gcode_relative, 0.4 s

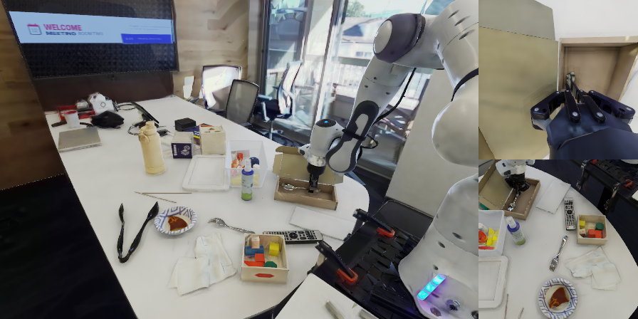R 497 -318 27, 11 -17 -98, -57 80 -20, 13. Camera 36 527 642, 67 -59 -46, -65 -76 2

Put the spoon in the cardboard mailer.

G91 G1 X0.3 Y-0.4 Z0.6 A0.0 B0.1 C0.0 S28.2
